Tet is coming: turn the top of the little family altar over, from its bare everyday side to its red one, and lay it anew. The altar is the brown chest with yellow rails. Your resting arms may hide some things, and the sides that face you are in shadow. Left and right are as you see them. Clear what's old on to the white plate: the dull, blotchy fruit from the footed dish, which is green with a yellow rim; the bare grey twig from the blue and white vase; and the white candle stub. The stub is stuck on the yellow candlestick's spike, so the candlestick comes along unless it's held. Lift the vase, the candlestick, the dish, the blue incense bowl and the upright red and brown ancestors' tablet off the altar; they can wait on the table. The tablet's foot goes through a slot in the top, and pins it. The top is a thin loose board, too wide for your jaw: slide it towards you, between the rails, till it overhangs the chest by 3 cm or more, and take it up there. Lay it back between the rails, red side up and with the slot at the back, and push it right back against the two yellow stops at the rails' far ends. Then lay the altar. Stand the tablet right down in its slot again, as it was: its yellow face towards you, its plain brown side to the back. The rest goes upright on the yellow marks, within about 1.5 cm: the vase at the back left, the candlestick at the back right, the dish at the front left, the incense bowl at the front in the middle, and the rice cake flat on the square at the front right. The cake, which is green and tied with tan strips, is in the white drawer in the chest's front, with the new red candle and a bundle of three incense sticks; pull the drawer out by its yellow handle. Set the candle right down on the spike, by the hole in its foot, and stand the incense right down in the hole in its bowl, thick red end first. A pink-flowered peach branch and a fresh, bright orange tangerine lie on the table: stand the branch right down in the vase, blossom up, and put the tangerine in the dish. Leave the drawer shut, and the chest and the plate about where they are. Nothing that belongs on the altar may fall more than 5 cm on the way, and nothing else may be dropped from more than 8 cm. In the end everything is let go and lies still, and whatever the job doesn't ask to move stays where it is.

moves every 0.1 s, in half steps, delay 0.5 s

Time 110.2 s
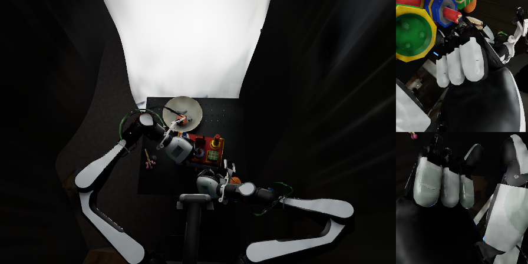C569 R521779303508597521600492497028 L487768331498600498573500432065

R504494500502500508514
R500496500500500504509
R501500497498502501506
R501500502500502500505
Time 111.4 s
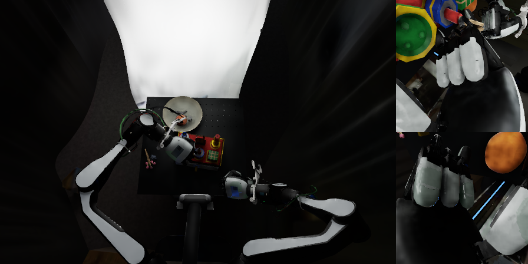C569 R543784302500599516600500498075 L487769331498600498573500432065

R499528485481496498500 L482442491502498499506
R497528490488498499500 L446460465494482492496
R492522502 L410498442486466487500
R495514503501500502480 L386520435481448489494
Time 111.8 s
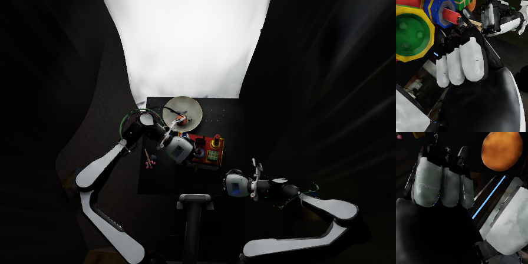C569 R545786301500600502600501496075 L488768331499600498573499432077

R497508499500500500480 L382518441480434492500
R498504496498500501460 L391522457481426498492
R497502499500500500460 L392536463478426509493
R499496503501500502460 L396560481475424522490
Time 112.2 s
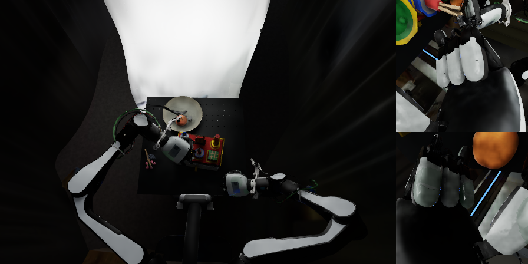C569 R545790299500600491600500498075 L485760327506600495576492436079

R496490506503500501461 L405576490472422525493
R488460506506504504461 L409590510476422528491
R478430505510506506461 L412598520474424529493
R472394530522524509490 L431576519479442524493
